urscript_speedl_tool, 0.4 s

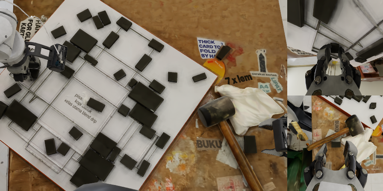R 297 879 146, -73 68 -1, -1 0 100, 55. L -322 948 349, 0 100 0, -7 0 -100, 21. Camera 981, 0 96 28, 100 0 0

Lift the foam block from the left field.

speedl(in_tool([0.000, 0.000, 0.000, 0.00, 0.00, 0.00]), a=5) # right
rq_move(140) # right
speedl(in_tool([-0.001, 0.001, -0.098, -0.01, 0.00, 0.00]), a=5) # left
rq_move(230) # left
